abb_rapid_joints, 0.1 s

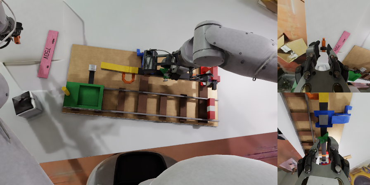R joints -3 -68 -8 -86 -17 -17 66, 412 -15 125, 4 19 -98, 100 -9 2, 21. L joints -8 -52 59 -40 -52 -4 -38, 552 517 102, 29 7 -96, 23 -97 0, 21. Camera 155 195 868, 23 -14 -96, -3 -99 14
T_ROB_R: MoveAbsJ [-3.5,-67.7,-8.5,-86.4,-16.8,-16.8,66.1], vmax, fine, tool0;
T_ROB_R: g_MoveTo 21.2;
T_ROB_L: MoveAbsJ [-7.5,-51.7,59.1,-39.5,-52.5,-4.0,-38.2], vmax, fine, tool0;
T_ROB_L: g_MoveTo 21.1;

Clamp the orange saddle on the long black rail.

T_ROB_R: MoveAbsJ [-2.5,-66.8,-8.3,-87.9,-16.5,-16.7,66.6], vmax, fine, tool0;
T_ROB_R: g_MoveTo 21.8;
T_ROB_L: MoveAbsJ [-11.5,-53.9,58.7,-41.5,-52.4,-2.8,-41.9], vmax, fine, tool0;
T_ROB_L: g_MoveTo 0.0;
